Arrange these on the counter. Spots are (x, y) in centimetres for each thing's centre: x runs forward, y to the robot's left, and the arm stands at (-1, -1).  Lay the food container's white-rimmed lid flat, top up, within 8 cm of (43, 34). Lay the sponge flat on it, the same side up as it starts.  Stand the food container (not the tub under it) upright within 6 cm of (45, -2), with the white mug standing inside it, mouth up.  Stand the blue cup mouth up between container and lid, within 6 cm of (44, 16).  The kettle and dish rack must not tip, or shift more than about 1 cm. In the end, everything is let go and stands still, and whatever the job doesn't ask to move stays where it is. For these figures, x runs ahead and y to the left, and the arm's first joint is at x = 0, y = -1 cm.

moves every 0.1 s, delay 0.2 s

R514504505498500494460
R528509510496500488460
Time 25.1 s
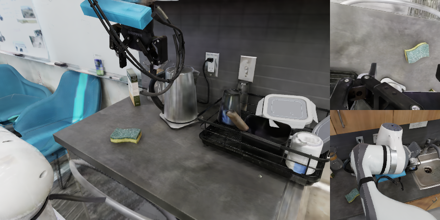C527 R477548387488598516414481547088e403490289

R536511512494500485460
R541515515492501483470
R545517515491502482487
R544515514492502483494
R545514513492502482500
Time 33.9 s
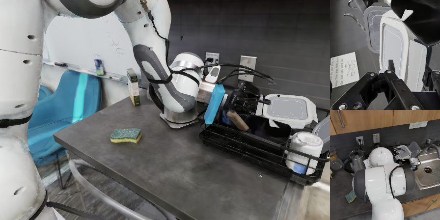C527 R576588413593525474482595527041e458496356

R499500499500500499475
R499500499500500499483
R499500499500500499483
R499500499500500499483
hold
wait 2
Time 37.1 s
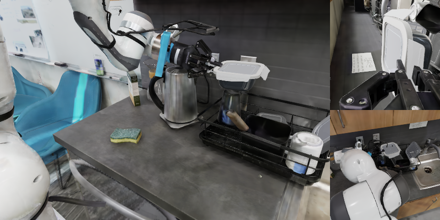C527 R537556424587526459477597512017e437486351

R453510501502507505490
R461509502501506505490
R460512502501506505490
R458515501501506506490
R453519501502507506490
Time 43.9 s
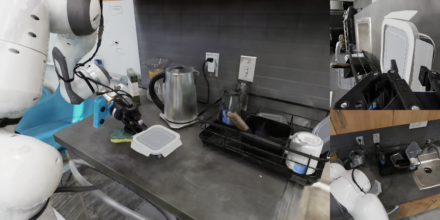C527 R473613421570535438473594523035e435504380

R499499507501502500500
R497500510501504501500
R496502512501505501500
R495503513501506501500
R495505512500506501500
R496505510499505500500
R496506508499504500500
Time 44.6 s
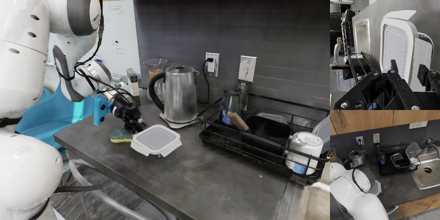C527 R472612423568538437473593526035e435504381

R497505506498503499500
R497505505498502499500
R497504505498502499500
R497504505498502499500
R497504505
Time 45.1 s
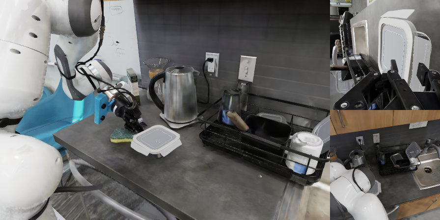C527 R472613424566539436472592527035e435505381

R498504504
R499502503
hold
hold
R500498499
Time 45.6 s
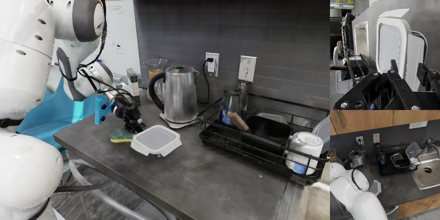C527 R471614425566537434473593526035e435508384

R500498498
R500498498
R500498498
R500498498
R500498498
R500498498
R500498498
R500498498
R500498498
R500498498
R500499498
R500499498
hold
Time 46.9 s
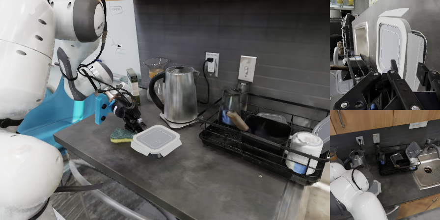C527 R471614426565537434474593526035e435508384

hold
hold
R500502501
R500502501
R500502501
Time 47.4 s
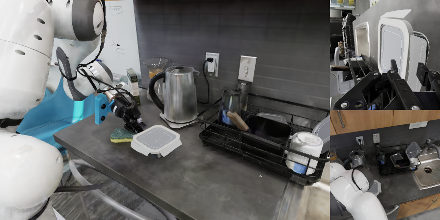C527 R471613425565537434474593526035e435507383

R500502501500500501465
R500501501500500500465
R500500501500500500466
R500500501500500500483
R500500501500500500490
R500500501500500500490
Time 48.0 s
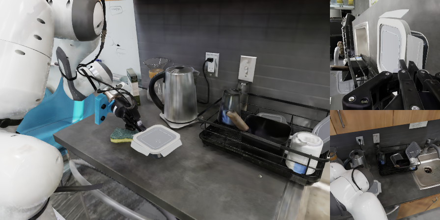C527 R471614425565537434474593526010e435507383

R500486501500500500490
R500472501
R485459509500498501490
R469449517499495501490
R457460521499490502490
R451474523498486502490
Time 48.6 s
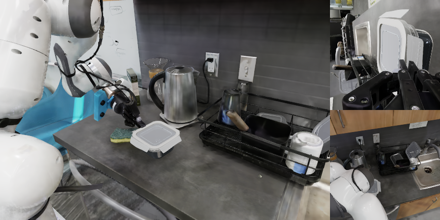C527 R470608426566538435474592528010e434505382

R452488522498485503490
R467496514497489502490
R471499514497489502490
R471500516497487502490
R466501520497485502490
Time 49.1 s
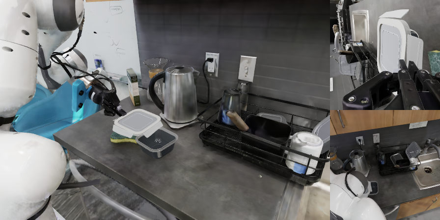C527 R452601434574541447467591525010e425501379

R473501519498486501490
R472501521498485501490
R471502524499484501490
R468502528499482501490
R475501524499485500490
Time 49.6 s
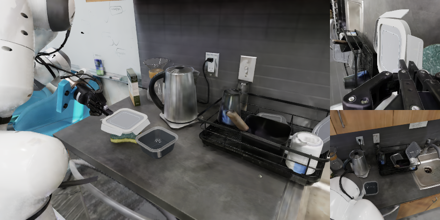C527 R438602438578544457460590520010e420501379

R473502525499484499490
R471503528499483500490
R466504531499482500490
R472504527498485500490
R470505527498485499490
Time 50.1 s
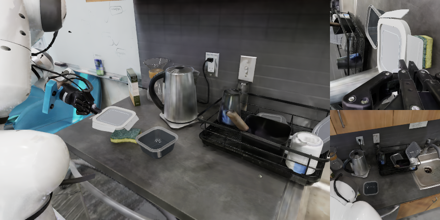C527 R425602444583547471455588514010e416501378

R467506530499484500490
R462507534499483500490
R469506531499486500490
R467506531499486500490
R466508533499485500490
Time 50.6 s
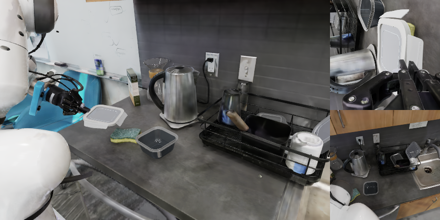C527 R414603449586549485451587508010e411501378

R461510535499483500490
R468509530499486500490
R475520526499489499490
R484528523499492499490
R489534522499494498490
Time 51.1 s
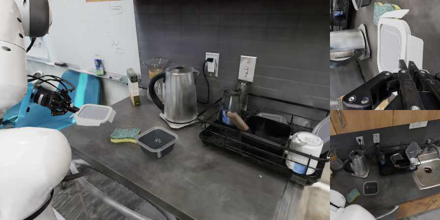C527 R399605455586552501448586500010e407504379

R492534521499495498490
R493528520500496498490
R495523519501497498490
R497518517501498498490
R498516517502499498490
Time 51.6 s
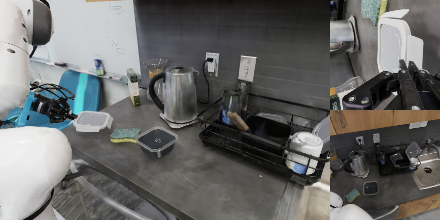C527 R395615457585553505448585494010e405508383

R499515516502499498490
R499514516502499498490
R499515516502498497490
R500515516502498497490
R499513515502498497490
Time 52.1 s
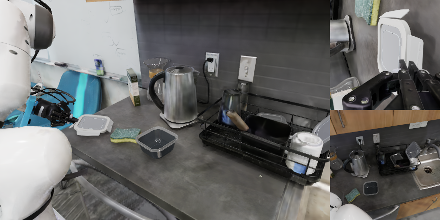C527 R395619457585553505447585494010e404511385

R499510515502498498490
R499507515502499498490
R500505515502499498490
R500504515502499498490
R500505514502499498490
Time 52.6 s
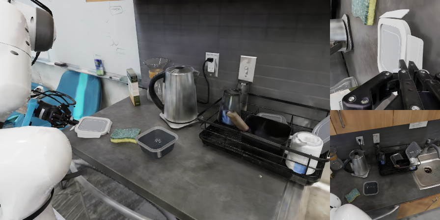C527 R395621458585553505448585494010e403512386

R500505512
R500505508
R500502503
hold
hold
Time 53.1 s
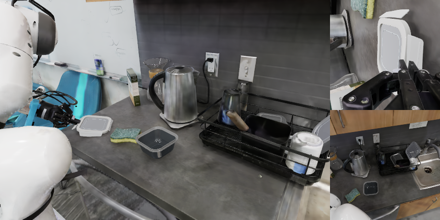C527 R395623461585552507449586495010e403514388

hold
hold
hold
R500499499499499500514
R500499499499499500508
R500499499499499500508
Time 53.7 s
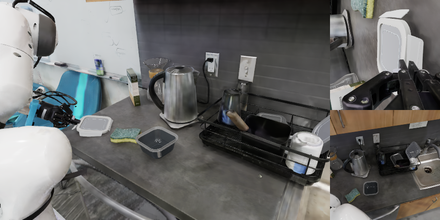C527 R395623462586551507449586495010e403515388

hold
R493498498
R486497498
R486497498
R484483498
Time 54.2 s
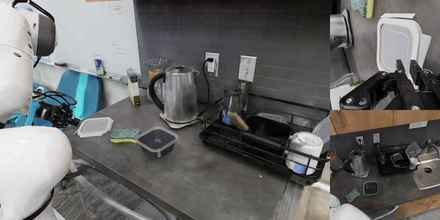C527 R394623461586551508449586495018e402515388

R483470497
R487473498
R492479497
R497487495498502501500
R501492493498503501500
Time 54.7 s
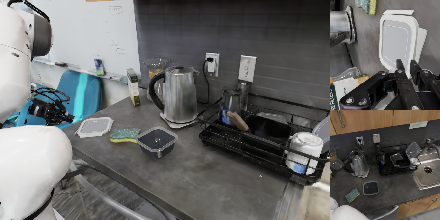C527 R388618462586550510450587495018e400515387

R502493492498503501500
R501493494498502501500
R501494496
R501496498
R502499499
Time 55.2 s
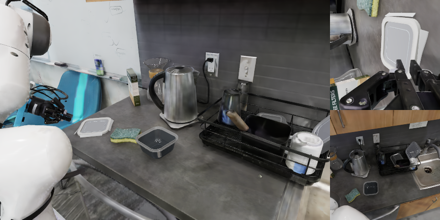C527 R387616461586551508450586495018e400514387

R502501499
R502502499
R501502499
R500502499
R500502499
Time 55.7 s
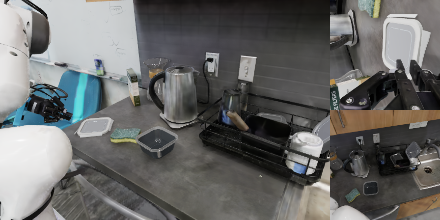C527 R388615461586551507449586495018e400513386

R500502499
hold
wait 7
R509496498504507504540
R518492494507513507540
R526487491510519511540
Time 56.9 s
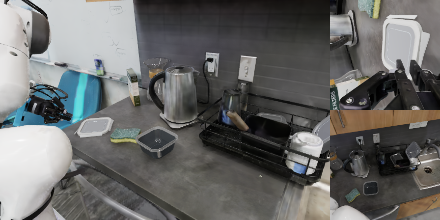C527 R388615460586551507449586495018e401513386

R532484490512522513540
R534482488512523513540
R534482486512523513531
R532483485512522513518
R531484484513522513505
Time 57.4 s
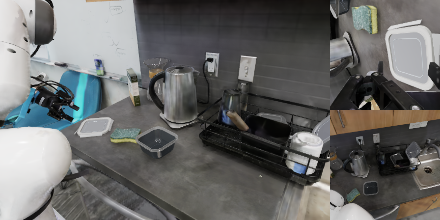C527 R397611458578562494440578518077e407507382

R530485484513522512500
R531486484513522512500
R531487484512522512500
R531489484512523512500
R532490484512523512500
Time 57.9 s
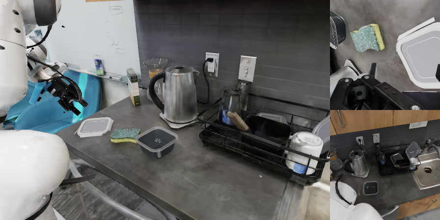C527 R408606454564575484437563546088e416497373

R532491484513523512500
R532493484513522512500
R532494484513522511500
R532496483512522511500
R532498484512522511500
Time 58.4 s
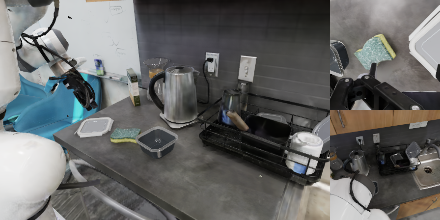C527 R419604451546586480445546570088e421490363

R532501484512523512500
R533503484512523512500
R533504484512523512500
R533505485512522511500
R531505486511520510500
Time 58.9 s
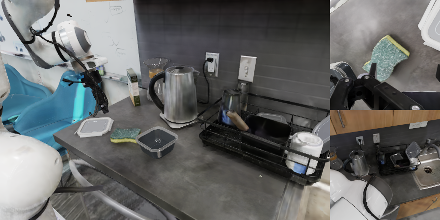C527 R434605446524596484465524590088e424484351

R526505487509517509500
R521503489508514508500
R511501493505508506500
R508500494504506505500
R506499495504505504500
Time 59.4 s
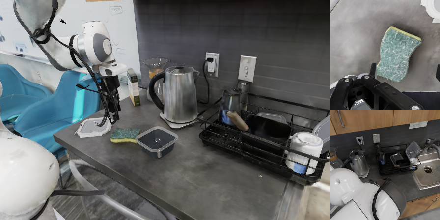C527 R446608441509599492488509599088e425482344

R507499496504504504500
R508499496503504504500
R508499496503503504500
R507499497503503504500
R507499497503503504500
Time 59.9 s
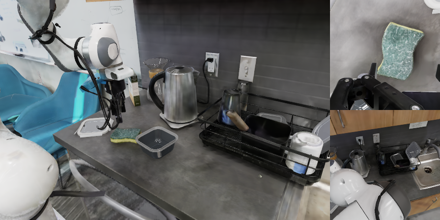C527 R449609440504600496496504600088e425482342

R504498497502501503500
R502497498
R499497499
R497497500
R497497500
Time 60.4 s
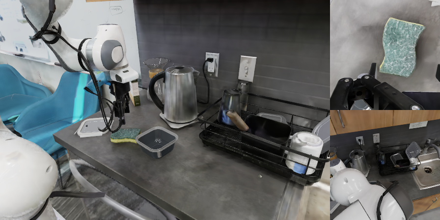C527 R452610439500600499502501600088e426482341

R497497500
R498497500
R498498499
R498499499
hold
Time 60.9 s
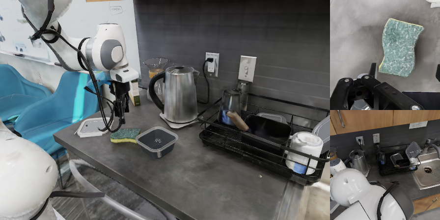C527 R452609439500600500501500600088e426482341

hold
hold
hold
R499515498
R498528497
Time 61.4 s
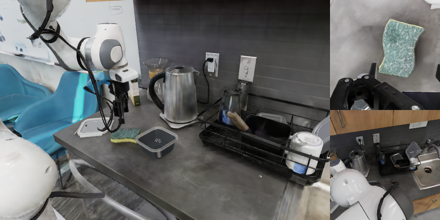C527 R451609439499600500500500600088e425481340

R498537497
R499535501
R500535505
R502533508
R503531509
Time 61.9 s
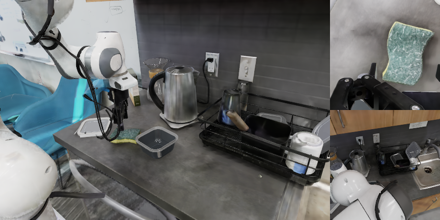C527 R450615436499600500500500600088e426482341

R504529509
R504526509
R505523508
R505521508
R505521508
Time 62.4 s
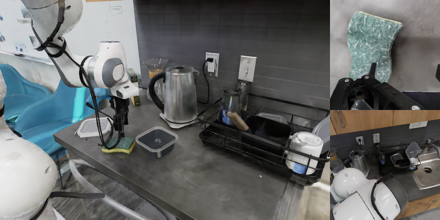C527 R449623436497600500500500600088e429483347

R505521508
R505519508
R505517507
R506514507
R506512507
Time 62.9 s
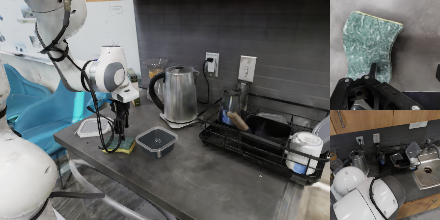C527 R449626436497600500500500600088e430484349

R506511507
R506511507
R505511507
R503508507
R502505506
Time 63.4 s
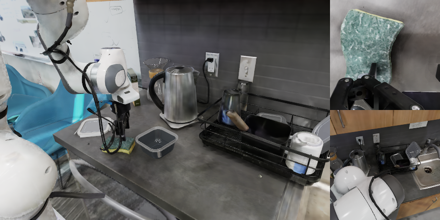C527 R450628437499600500500500600088e431485350

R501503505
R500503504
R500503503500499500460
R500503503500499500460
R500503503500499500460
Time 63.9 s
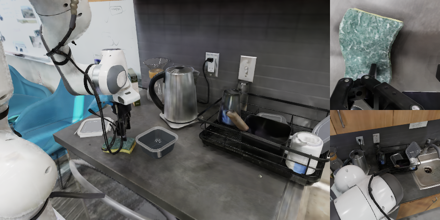C527 R451629437499600500501500600088e432485352

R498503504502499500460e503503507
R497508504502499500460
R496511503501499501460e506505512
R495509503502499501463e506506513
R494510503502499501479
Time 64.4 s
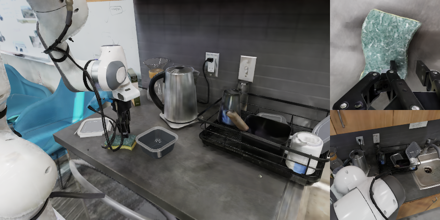C527 R452625436501600498501502600029e431484349

R494510501501499501492e507506514
R494510498e506505513
R494510497e506505513
R494510497e505505513
R494510497e505505513
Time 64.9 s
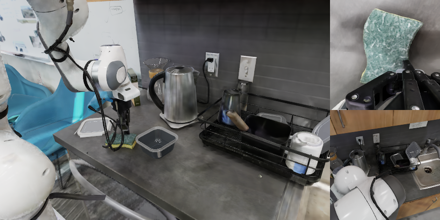C527 R452625438501600500500500600000e431484349

R494510497e505505513
R493492496
R492475494
R489473489
R487472484
R487475481500501502500
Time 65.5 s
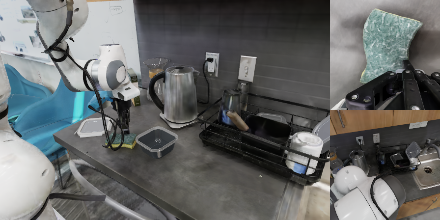C527 R452624438501600500500500600000e431484349

R487479478
R488483477
R488484477
R488485477
R487484478
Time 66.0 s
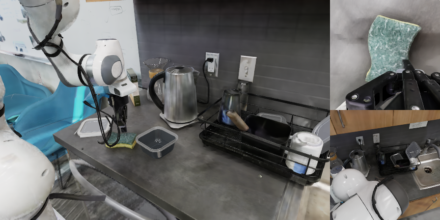C527 R450620436501600500502500600000e428483345

R488485480
R489486482
R490487484
R491488486
R491489487
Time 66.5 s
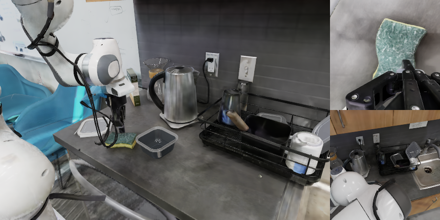C527 R449619433501600500502500600000e426482342

R491489487
R493488489
R496488493
R499490497
R500494500
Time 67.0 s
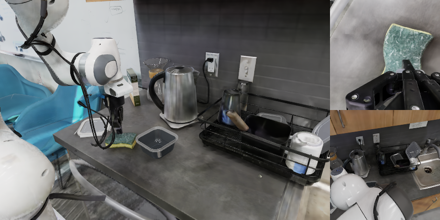C527 R446618430499600499501501600000e424481340

R500498502
R500502503
R500503503
R500503503
R500503503
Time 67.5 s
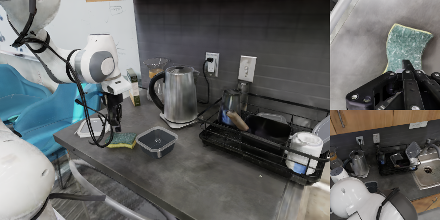C527 R446615429500600500501500600000e422481336

R500503503
R500503503
R500503503
R500503503
R500503503
R500502503
R500501504
R501500504
R501499504
R501500503
hold
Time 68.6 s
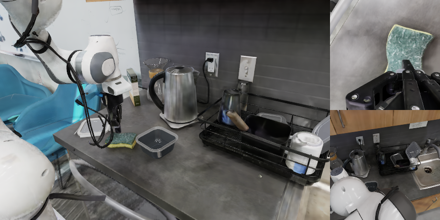C527 R446616429499600500501500600000e422481337

hold
hold
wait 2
R501499499500501499540
R500499499500501499540
R500499499500501499540
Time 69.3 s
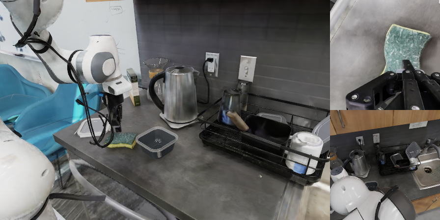C527 R446616430499600500501500600000e423481338

R500500499500501499540
R500499499500501499540
R500499499500501499540
R502508499500502499536
R504517498500504499523
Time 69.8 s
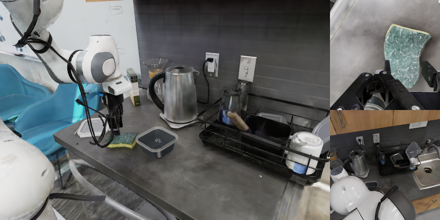C527 R446616430499600500501500600059e423481338

R504518498499503499510
R505523497
R505523497
R506522498
R506520498
